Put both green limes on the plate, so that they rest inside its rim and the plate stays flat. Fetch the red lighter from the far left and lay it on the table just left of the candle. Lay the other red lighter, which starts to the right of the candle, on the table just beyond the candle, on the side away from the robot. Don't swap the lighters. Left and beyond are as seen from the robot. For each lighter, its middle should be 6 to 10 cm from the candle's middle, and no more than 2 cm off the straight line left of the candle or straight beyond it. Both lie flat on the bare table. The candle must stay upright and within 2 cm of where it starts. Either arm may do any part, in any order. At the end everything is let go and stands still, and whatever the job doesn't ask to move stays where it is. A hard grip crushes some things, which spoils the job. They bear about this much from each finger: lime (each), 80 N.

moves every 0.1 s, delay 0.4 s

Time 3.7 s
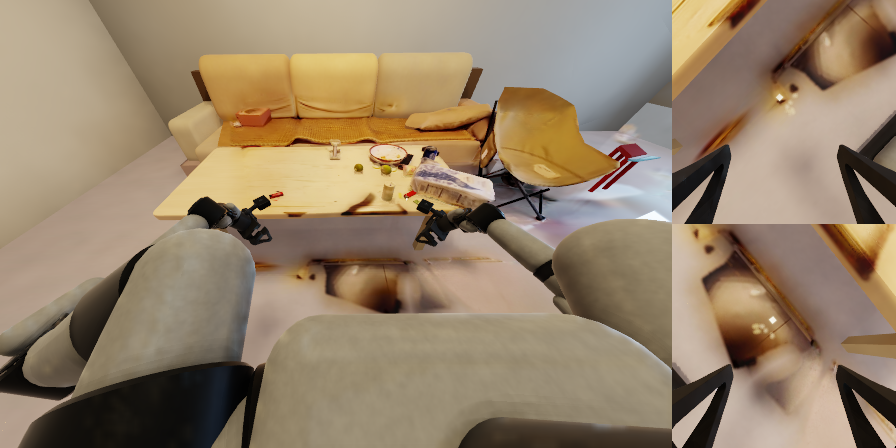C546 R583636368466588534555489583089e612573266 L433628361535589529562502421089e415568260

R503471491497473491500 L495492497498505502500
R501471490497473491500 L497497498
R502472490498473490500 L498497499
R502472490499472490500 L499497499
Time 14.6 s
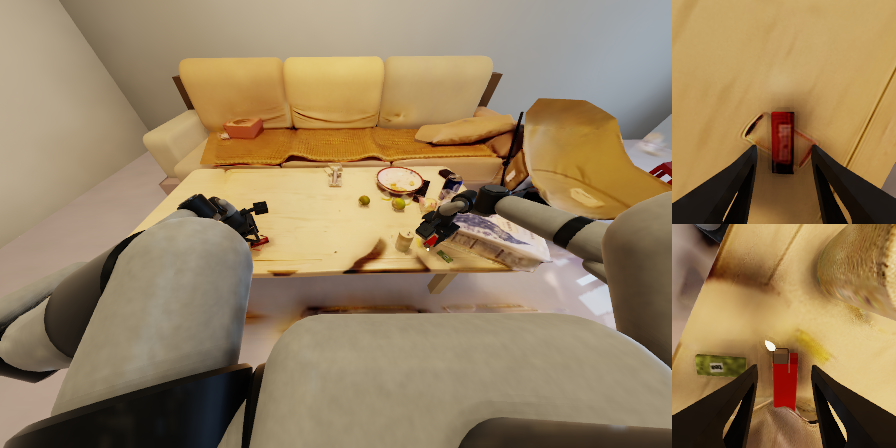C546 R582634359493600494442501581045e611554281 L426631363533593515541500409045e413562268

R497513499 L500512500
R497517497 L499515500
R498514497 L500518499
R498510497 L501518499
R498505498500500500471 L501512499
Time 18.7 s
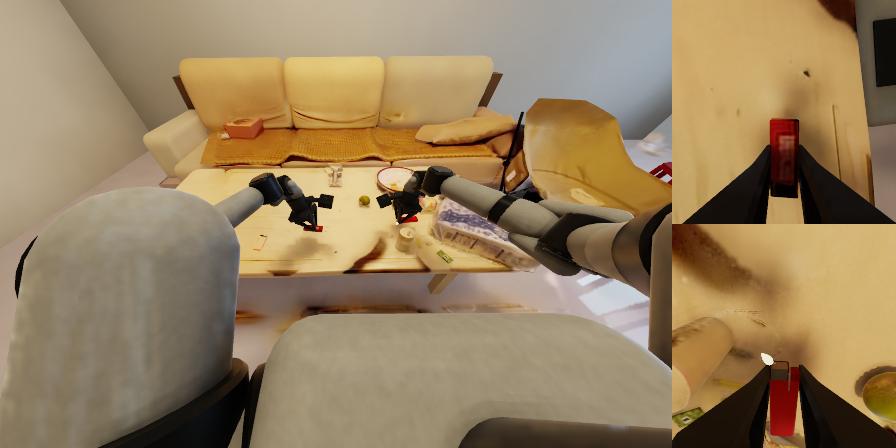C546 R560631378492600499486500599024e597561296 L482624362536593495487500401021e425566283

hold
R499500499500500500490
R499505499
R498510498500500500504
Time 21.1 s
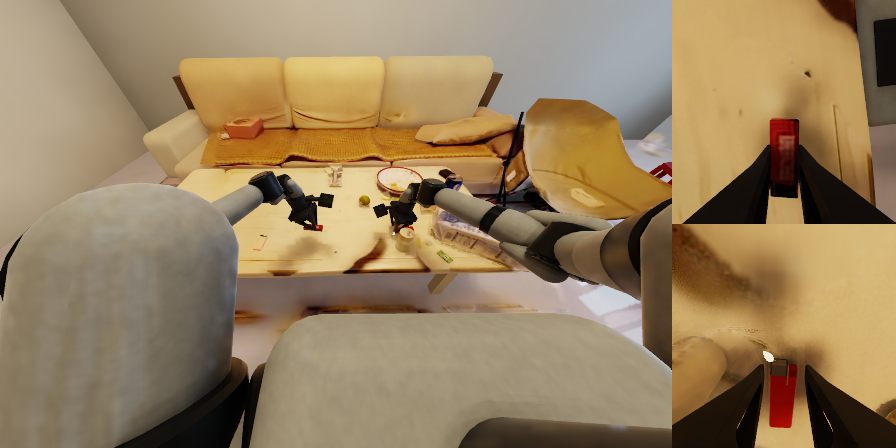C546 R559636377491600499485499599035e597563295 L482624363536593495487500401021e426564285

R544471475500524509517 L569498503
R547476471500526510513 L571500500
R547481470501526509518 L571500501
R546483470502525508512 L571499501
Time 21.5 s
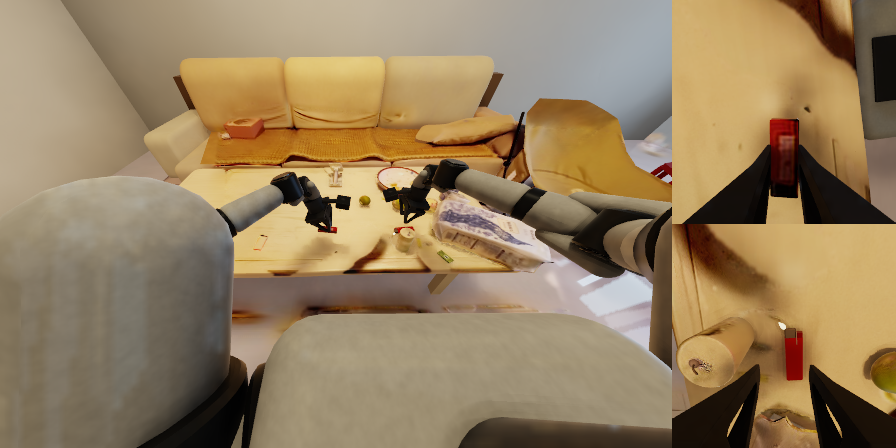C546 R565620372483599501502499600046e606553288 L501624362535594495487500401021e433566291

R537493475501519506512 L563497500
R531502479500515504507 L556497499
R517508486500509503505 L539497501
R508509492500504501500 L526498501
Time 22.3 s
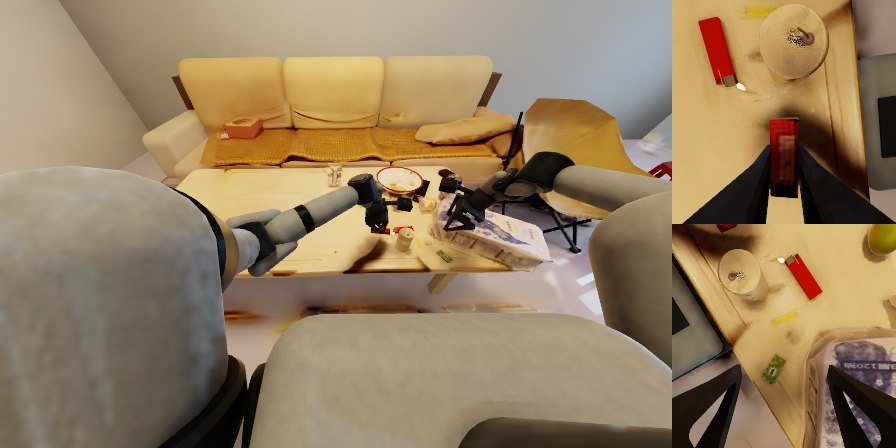C546 R587608357469593517549500587074e620534268 L540622362536593495486500401021e459567303

L502498501
L502498500
L502498500
hold
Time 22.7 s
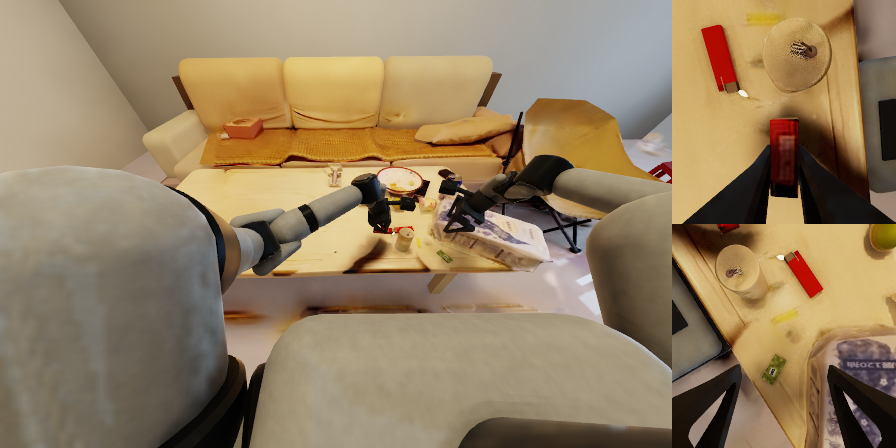C546 R587608357468593517549500587074e620534267 L541622362536593495486500401021e460567304

hold
hold
hold
hold
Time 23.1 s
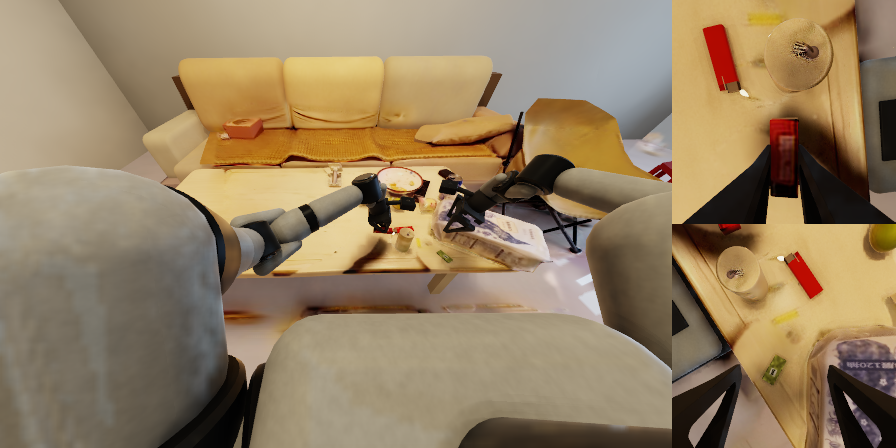C546 R587608357468593517549500587074e620534267 L541621362536593495487500401021e460567304

L500504500
L500508500
L501517499
L501526498
L501533496
L501534497
L502528497
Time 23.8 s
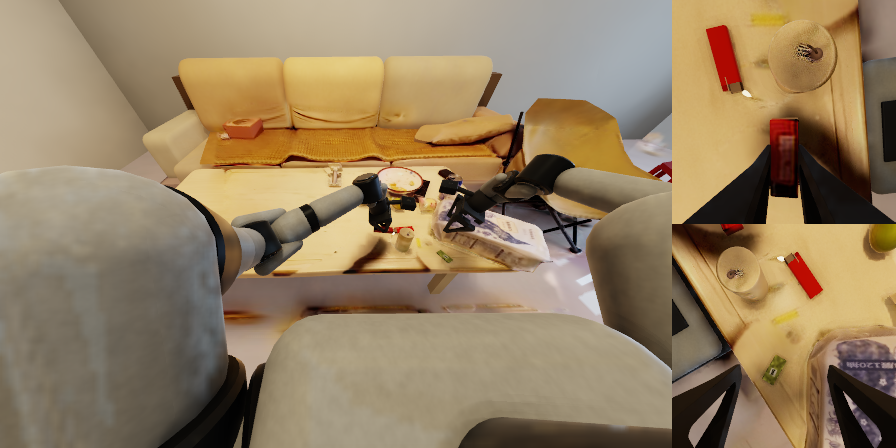C546 R587608357468593518549500587074e620534267 L541623363536593497488501401021e461568303

L503521497
L503512498
L502507499
L501503500499500499514
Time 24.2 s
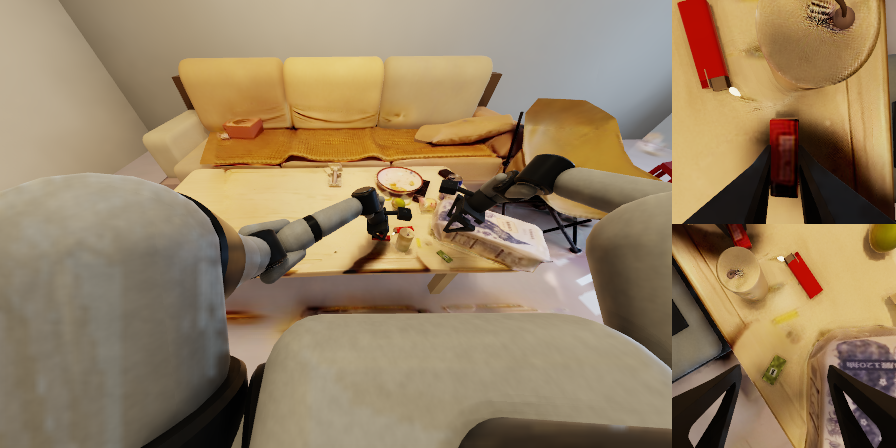C546 R587608357468593518549500587074e620534267 L541635363535594496488500401021e463572302

L500502499499500499513
L501502498500501500509
L501502498
hold
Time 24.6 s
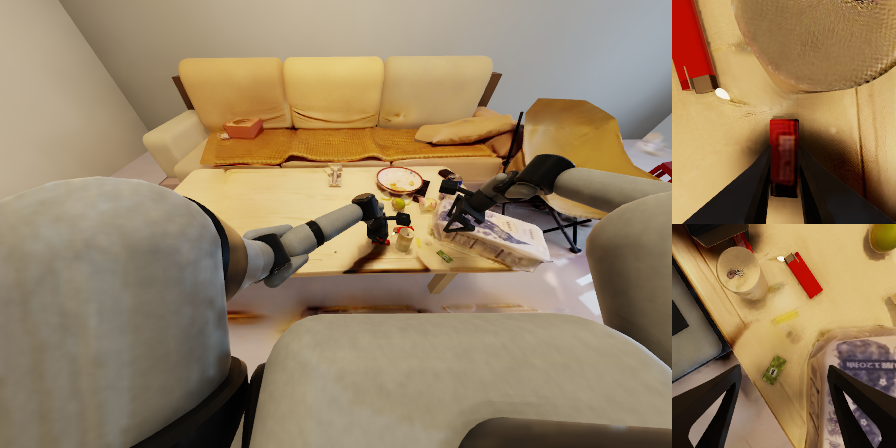C546 R587608357468593518549500587074e620534267 L541638362535593496487500401024e464573301

hold
L500496500
L499491500
L491484501
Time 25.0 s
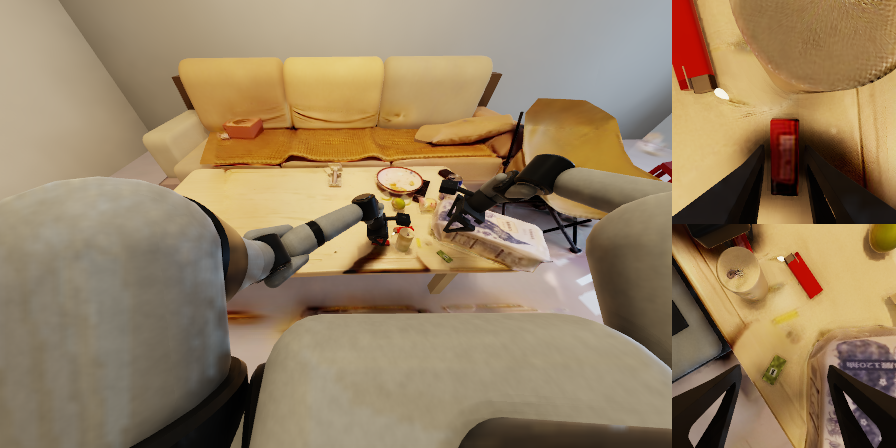C546 R587608357468593518549500587074e620534267 L542638362535593496487500401033e464574301

L483477503
L463479505
L451482507
L437487510
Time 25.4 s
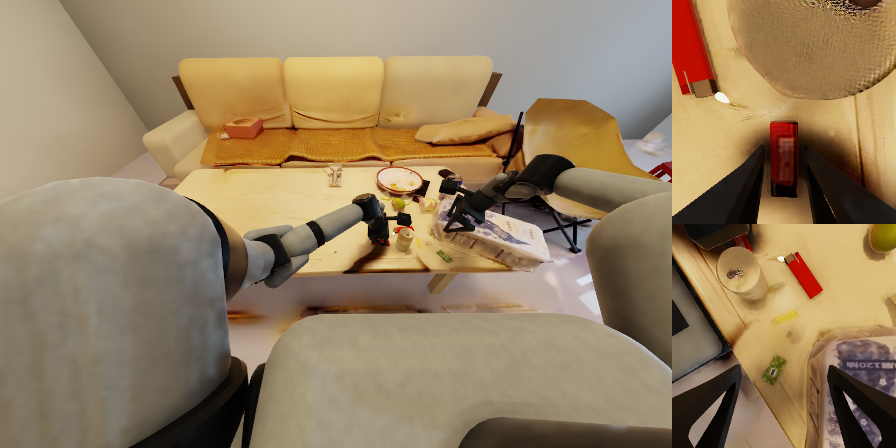C546 R587608357468593518549500587074e620534267 L542635362537593496486501401033e462573301

L432491510
L430493509
L430493509
L432492508
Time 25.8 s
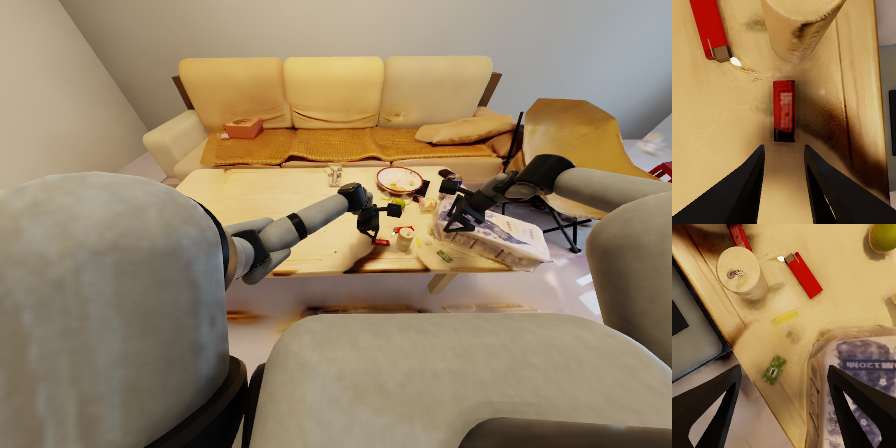C546 R587608357468593518549500587074e620534267 L527628365537593496486501401033e451569300

L432492507
L440494505
L449496503
L465499501
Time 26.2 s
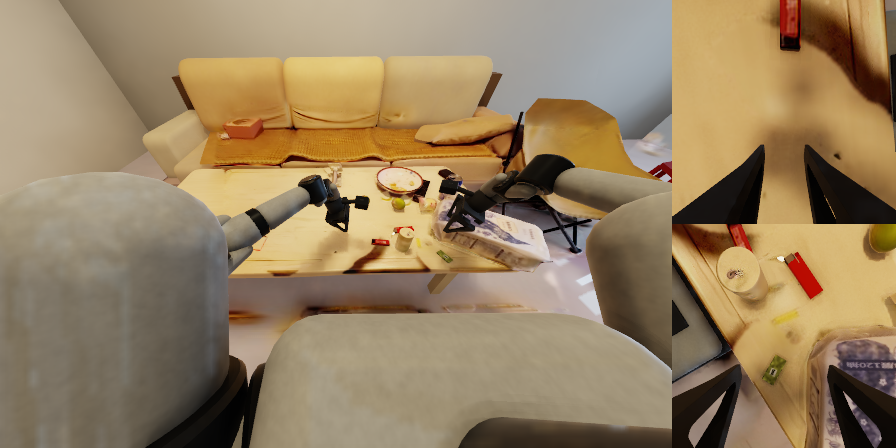C546 R587608357468593518549500587074e620534267 L501624370536593497487502401033e437564295

L474501499
L488501497e496492499
L494501497e498493500
L496500500
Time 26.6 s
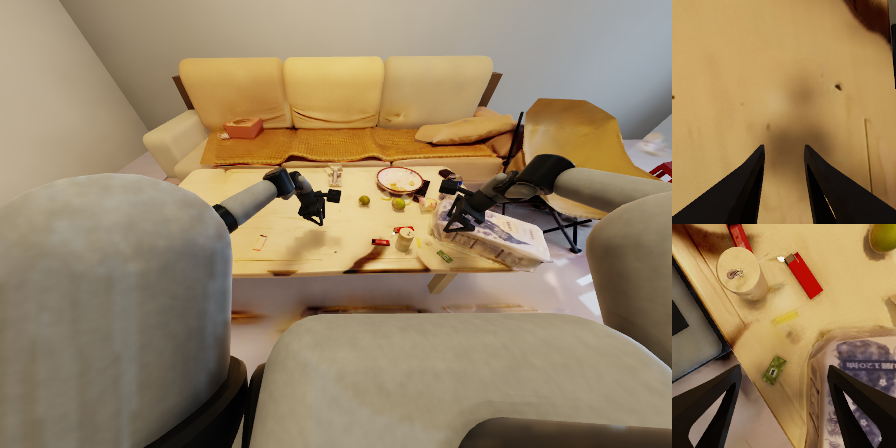C546 R587608357468593518549500587074e620534267 L482621373536593497486502401033e430560291

L497498501
L497499501
L497499501
L497499501
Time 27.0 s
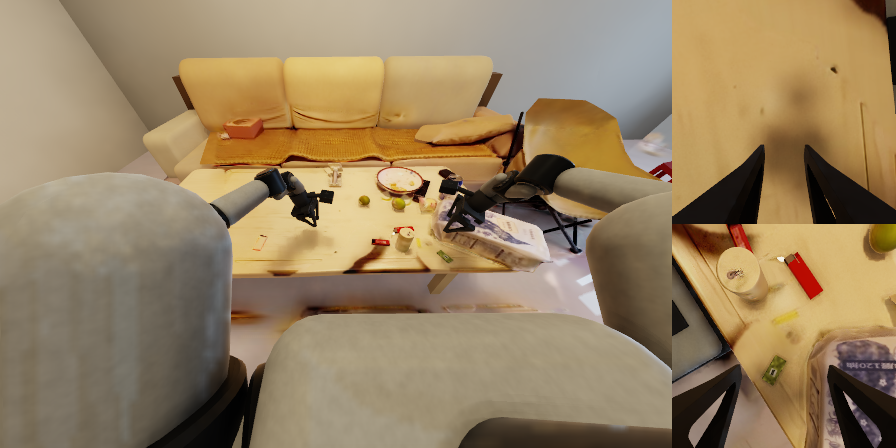C546 R587608357468593518549500587074e620534267 L480622371536593495486500401033e428558290

L498500500
hold
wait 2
B506500500
B511500500
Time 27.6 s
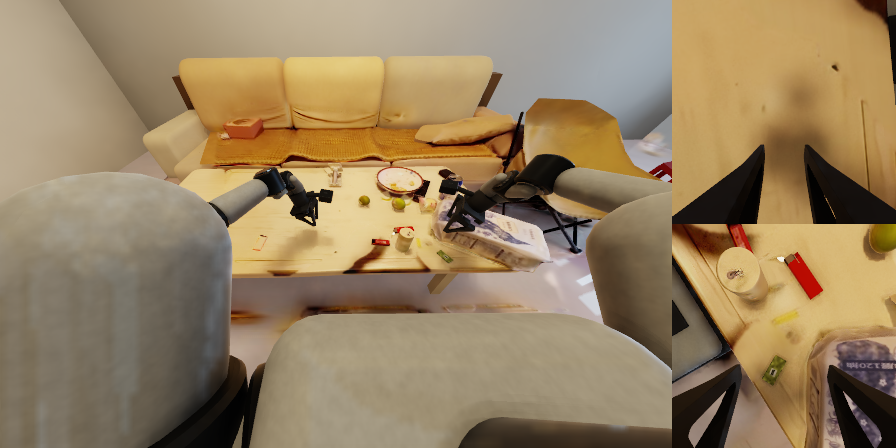C546 R587608357468593518549500587074e620534268 L479621372536593496487500401033e428558291

B516500500
B519500500
B519500500
B519500500
B519500500
B519500500
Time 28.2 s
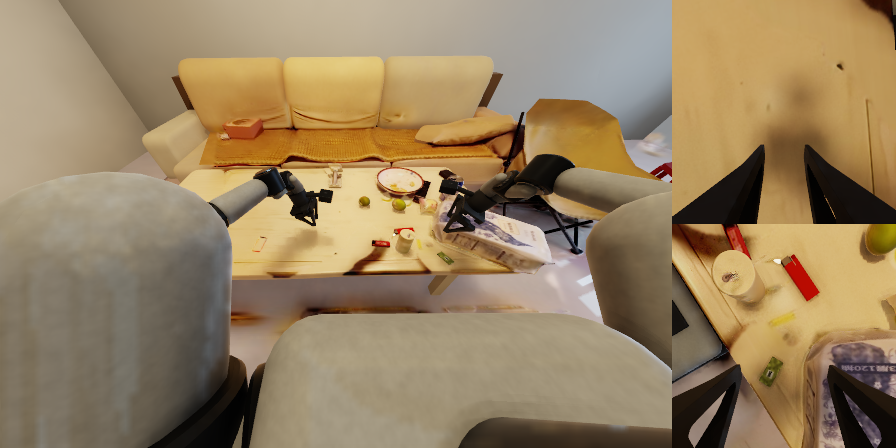C546 R590606352469593518551500586074e621532261 L482619369536593495485500401033e430556288

B519500500
B519500500
B519500500
B520500500
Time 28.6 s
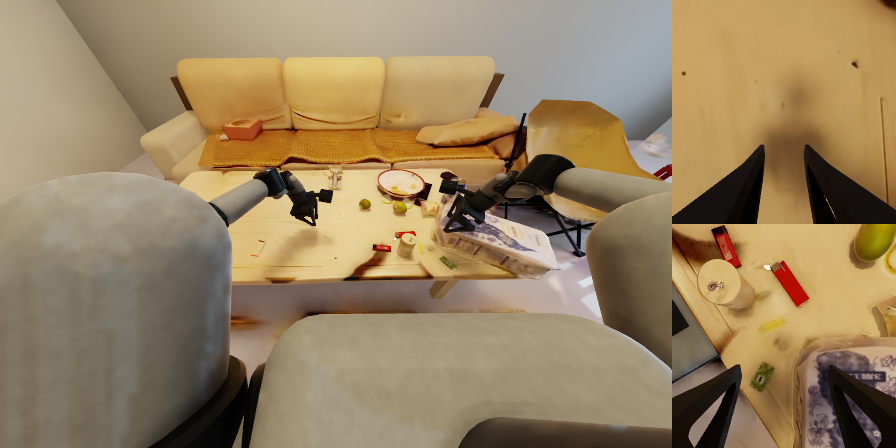C546 R588611357468593517549500587074e622537267 L480624371536593496487501401033e430561289

B520500500
B520500500
B519500500
B519500500
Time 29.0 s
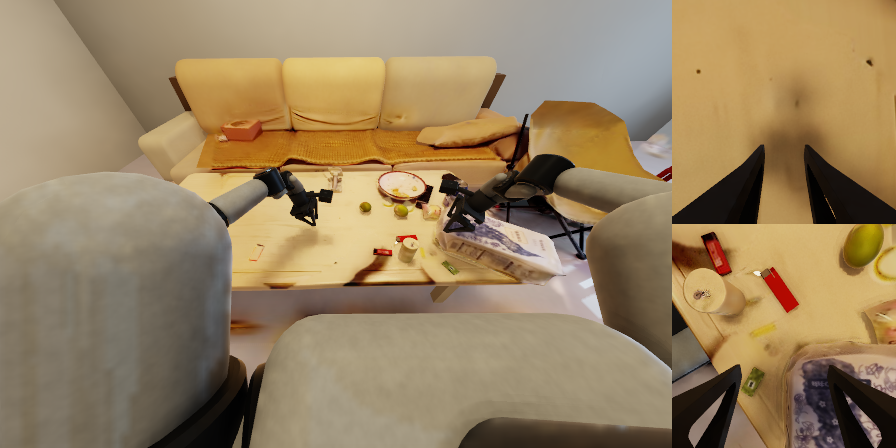C546 R588615352468593518550500587074e620540261 L480628367536593495486500401033e429564286

B519500500
B519500500
B519500500
B519500501
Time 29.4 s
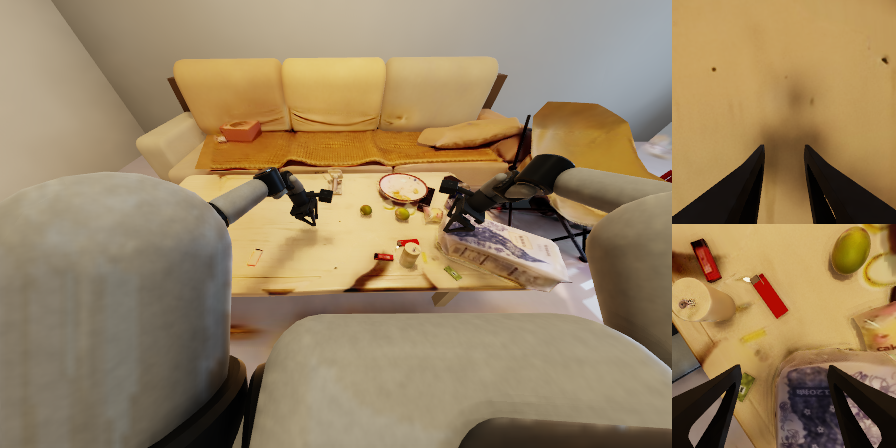C546 R591609356468593518550500587074e623534265 L483622371536593495486501401033e431558290

B519500500
B519500500
B519500500
B519500500
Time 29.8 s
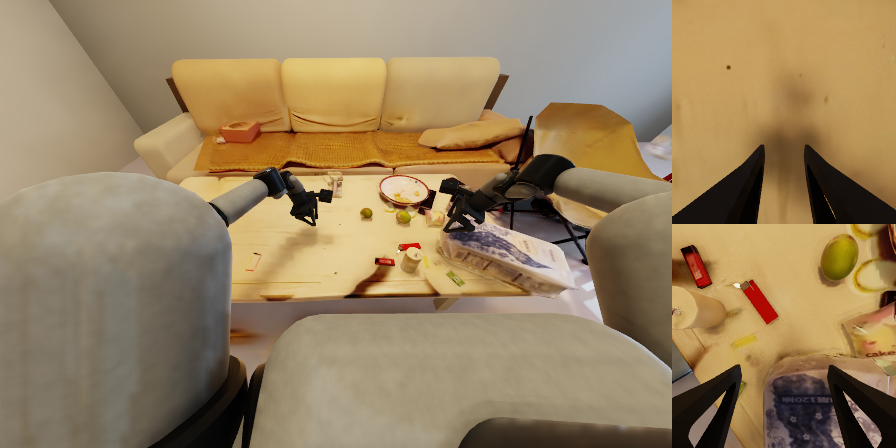C546 R588610355468593518549500587074e621536265 L480623370536593496486501401033e429560289

B519500500
B519500500
B519500500
B519500500
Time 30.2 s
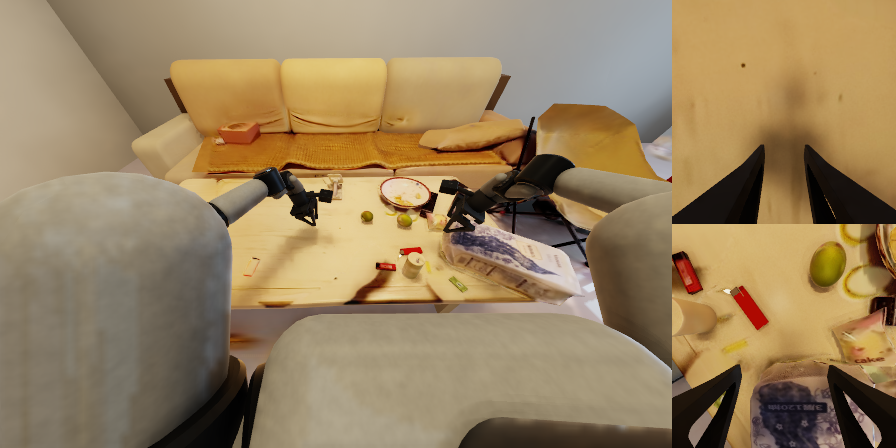C546 R588611357468593518549500587074e621536267 L480624372536593496486501401033e429560290

B519500500
B519500500
B519500500
B519500500
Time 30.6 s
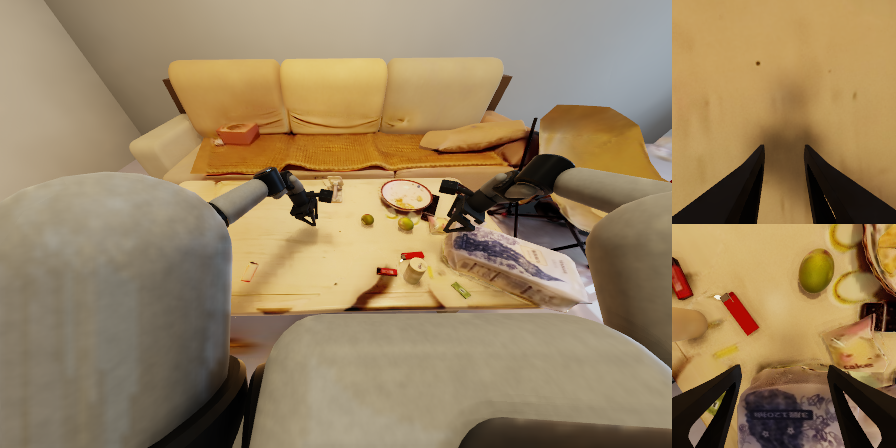C546 R590610359468593518549500587074e623536269 L482623373536593496487501401033e431560292

B519500500
B520500500
B520500500
B520500500
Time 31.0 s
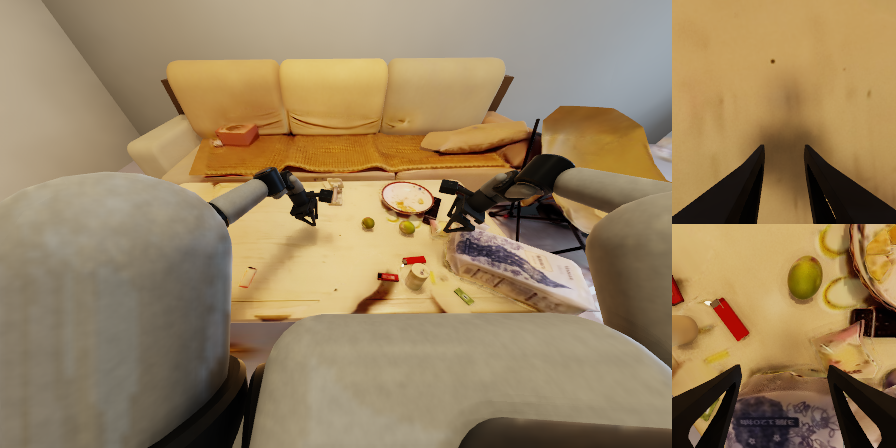C546 R589609356468593518550500587074e621535266 L481623371536593495486501401033e429559290

B519500500
B519500500
B519500500
B519500500
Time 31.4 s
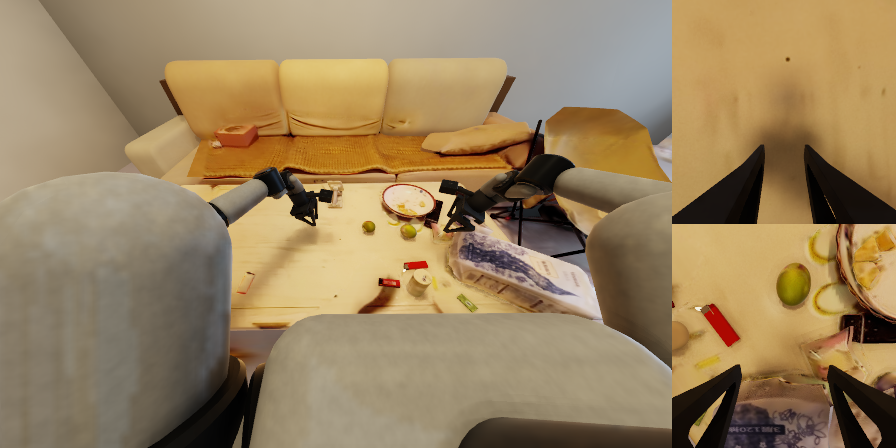C546 R590612359468593518549500587074e623538268 L482625373536593496486501401033e431562292

B519500500
B519500500
B519500500
B519500500
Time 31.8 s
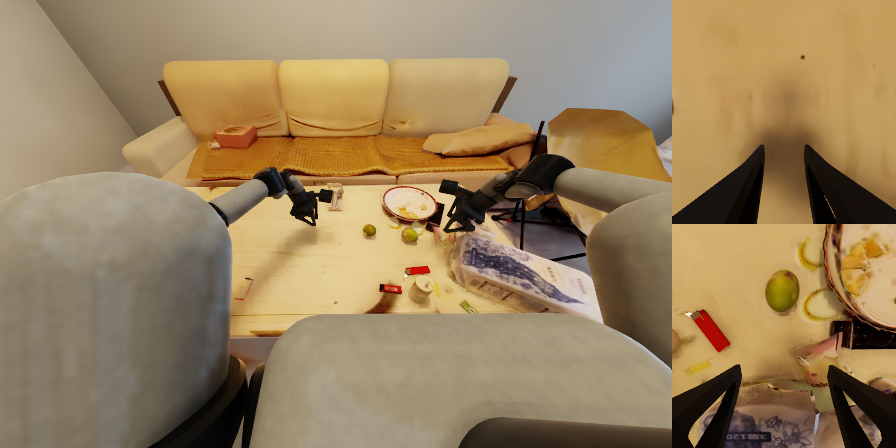C546 R588609356468593518549500587074e621535266 L480622371536593496487501401033e429559289

B519500500
B514500500
B509500500
hold
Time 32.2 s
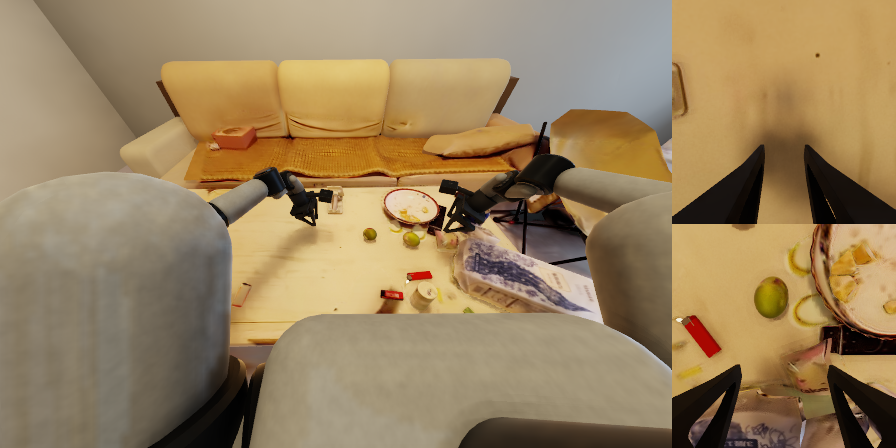C546 R586611360468593517549500587074e619536270 L478624374536593496487501401033e427560292

hold
hold
hold
R494505500
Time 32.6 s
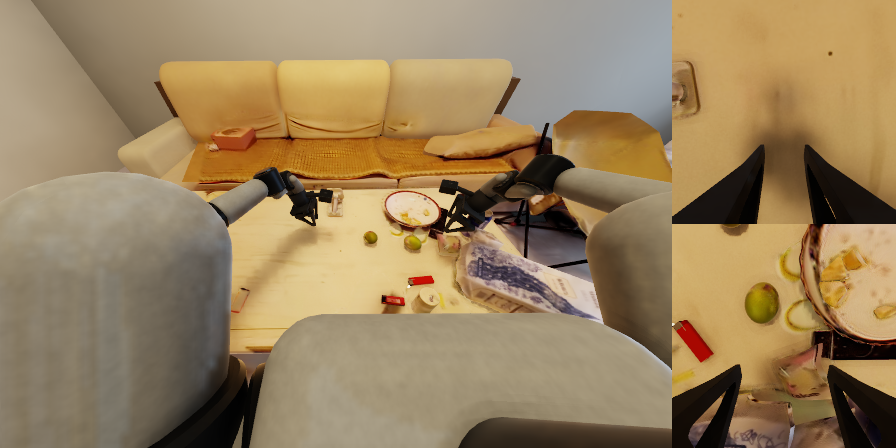C546 R590608355468593518549500587074e623534265 L482621370536593496486501401033e431558288

R489510501
R475523501
R465534501
R456541499
R456539501
R468527503
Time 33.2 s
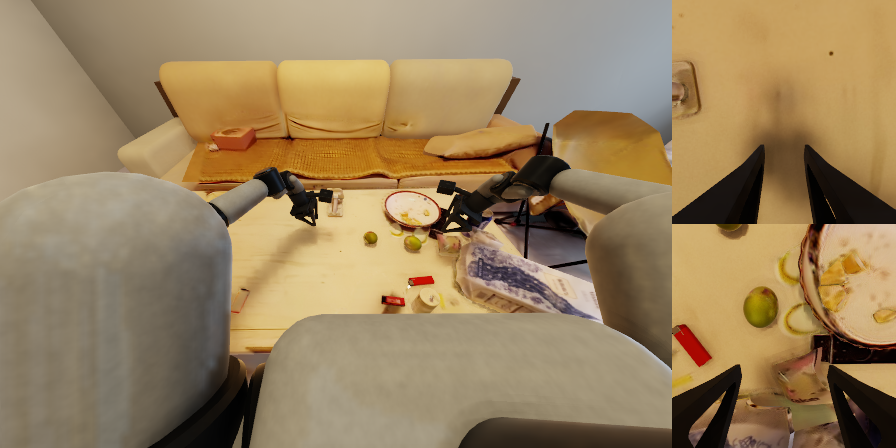C546 R587610356469593519550498587074e622538267 L482621370536593496486501401033e431558288

R479518502
R493509501
R499504501
R501502500
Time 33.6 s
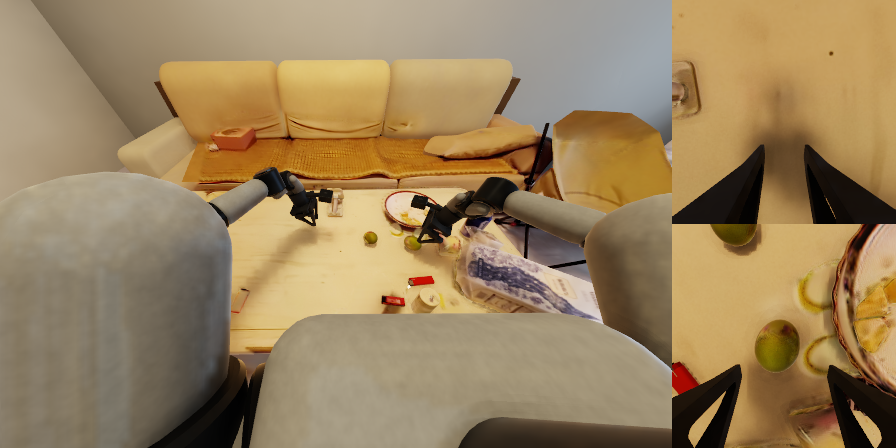C546 R570624356467593518548500588074e619549271 L482621370536593496487501401033e431558288

R501502500
R501502500
R501502500
hold
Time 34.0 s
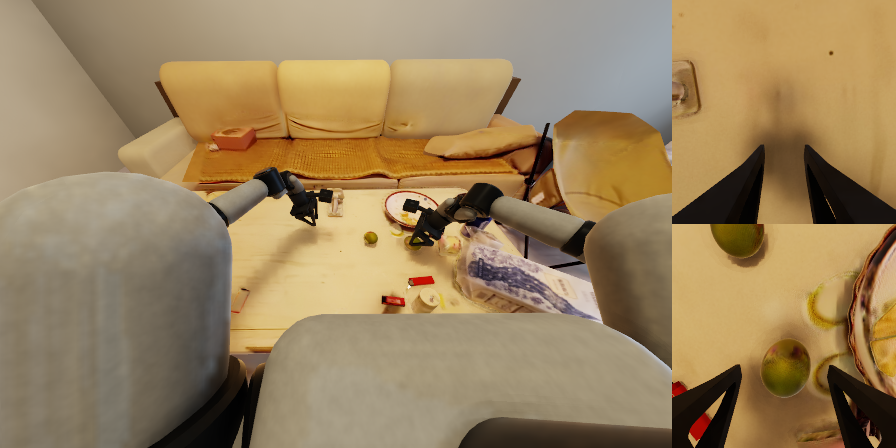C546 R569626356467593518549500587074e617553273 L482621370536593496486501401033e431558288

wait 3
R501503500
R501506500
R500512500
R499518499
R498520499
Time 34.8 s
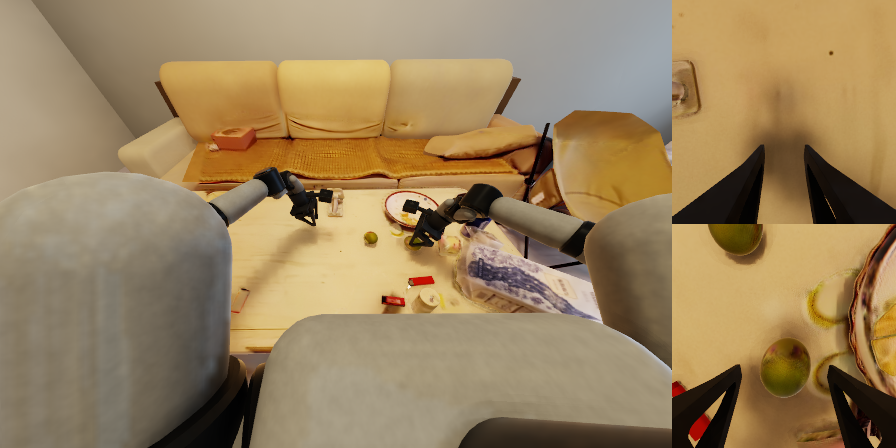C546 R569627356468593518549500587074e617554273 L482621370536593496486501401033e431558288

R498519499
R497512500
R497507500
R498502501501499501469
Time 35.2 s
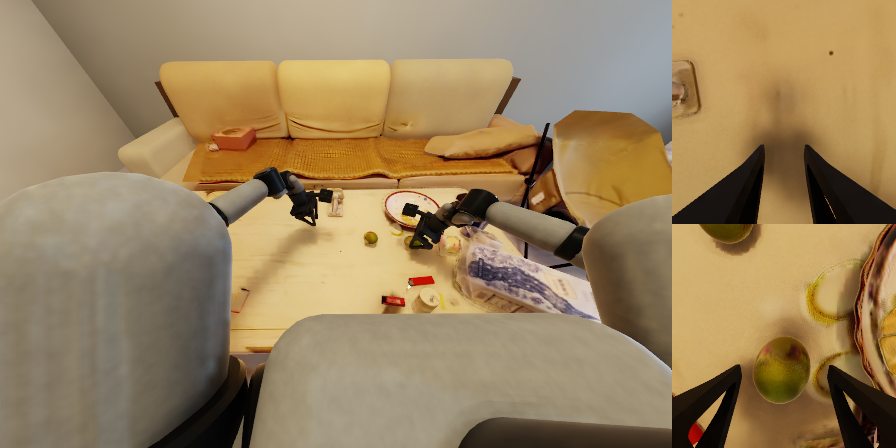C546 R570633356469593518550500587074e616556273 L482621370536593496486501401033e431558288

R499500501501500501469
R499500500501500501481
R499499500500500501491
R499500499500500501491
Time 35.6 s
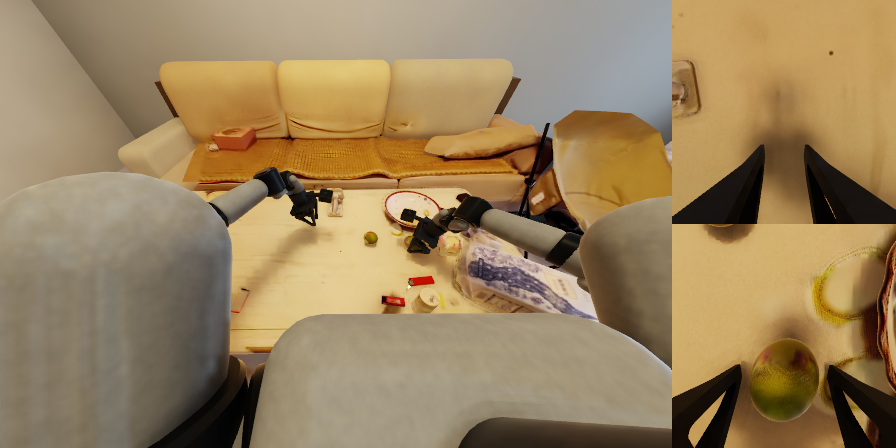C546 R570636356468593518549500587063e615558273 L482621370536593496486501401033e431558288

R499500500500500501491
hold
R498500499
R499495499
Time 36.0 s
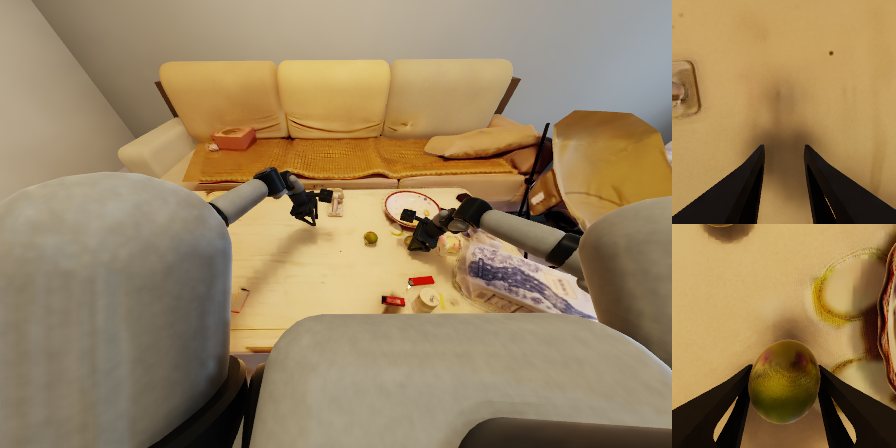C546 R569636356468593518549500587053e615558273 L482621370536593496486501401033e431558288

R499490499
R501476500
R503464502
R505455511502502500490
R506454517503504501490
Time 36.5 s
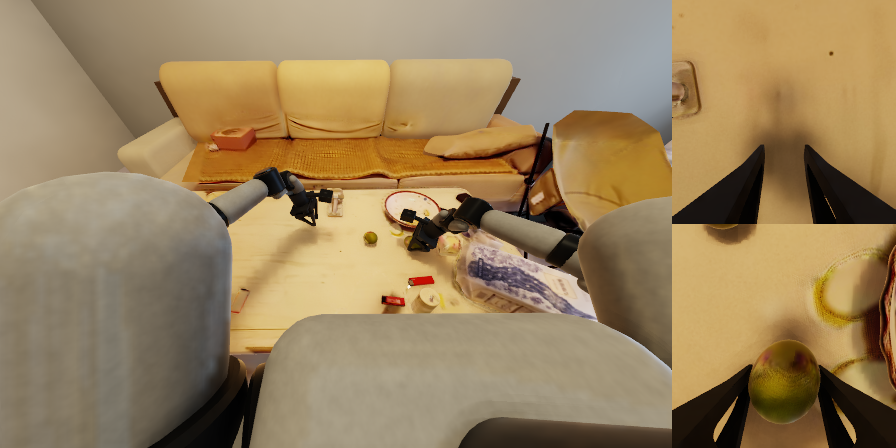C546 R568636355467593518549501587053e616557273 L482621370536593496486501401033e431558288

R506467527503510503490
R506478537504514505490
R505491551507519507490
R503498557509522509490
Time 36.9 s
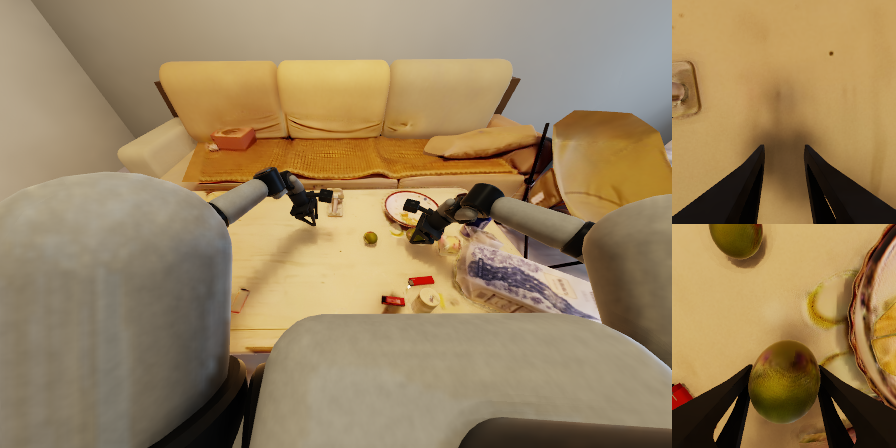C546 R569622358466592520552501586053e616554274 L482621370536593496486501401033e431558288

R502503559509524510490
R500506557509523509490
R499503551509520507490
R498500547509517506490
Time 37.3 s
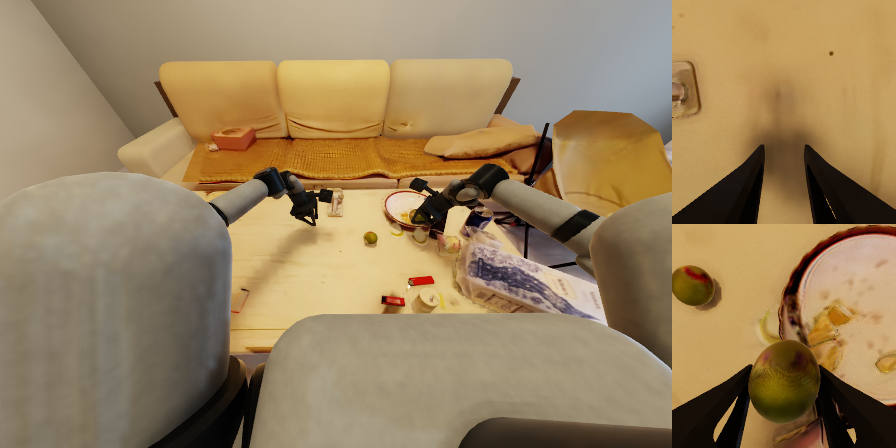C546 R573616377466586537571498570053e611559279 L482621370536593496486501401033e431558288

R499497534507512504490
R499497523504507502490
R499493513503503500490
R501491508503501499490
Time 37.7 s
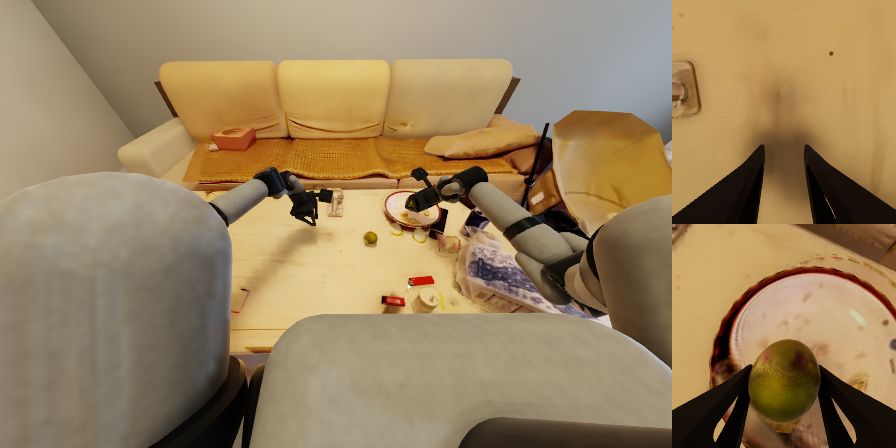C546 R574620397471577556589500546053e600570286 L482621370536593496486501401033e431558288

R502493504
R502494504
R503495503
R503495503
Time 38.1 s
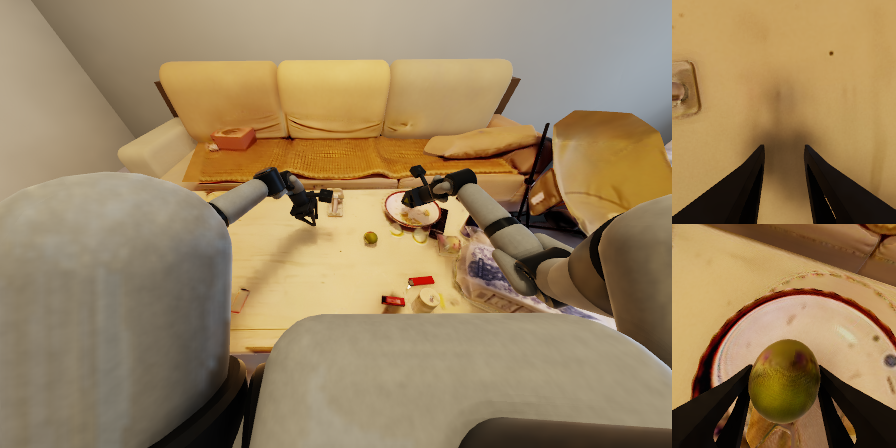C546 R574621401473575560592501540053e595573290 L482621370536593496487501401033e431558288

R502497502
R501497502
R500497501
R500498501
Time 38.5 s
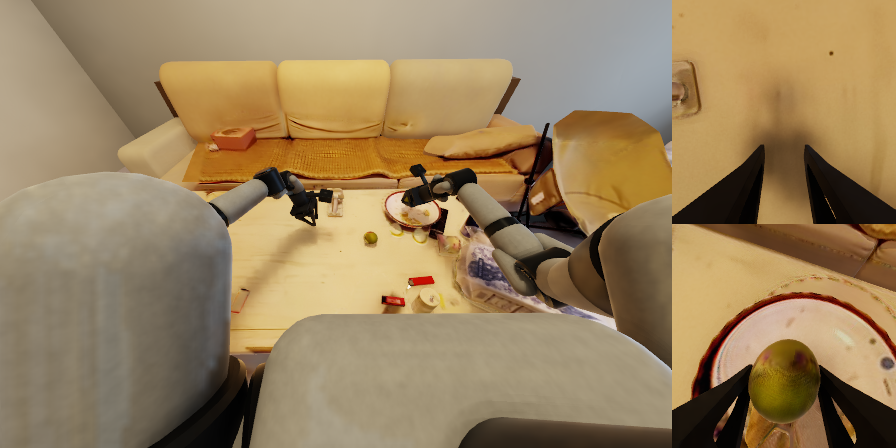C546 R574620402473575561592500540053e595573290 L482621370536593496486501401033e431558288

hold
hold
R500503503
R500506505
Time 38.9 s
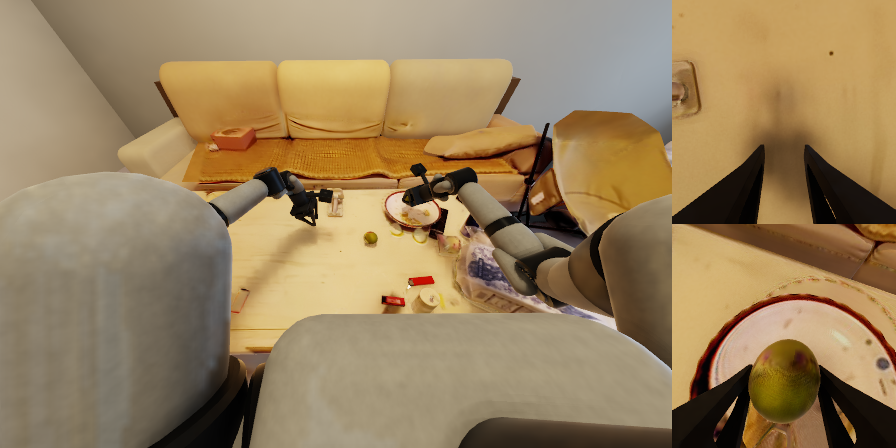C546 R574620402474575561592500540053e595573290 L482621370536593496487501401033e431558288

R498513507
R497519508
R495521506
R494520504
R494514501
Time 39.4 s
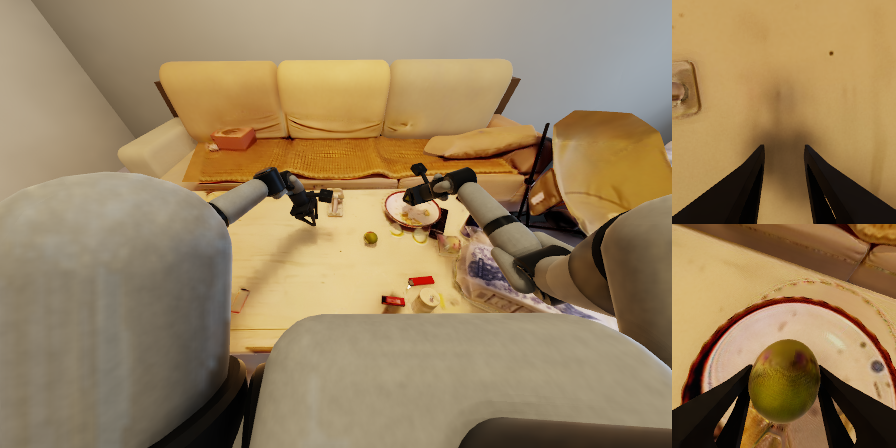C546 R576621405475574562592498539053e593572291 L482621370536593496486501401033e431558288

R495507500
R496504499499499500516
R495503499499499501516
R496502499499499501513
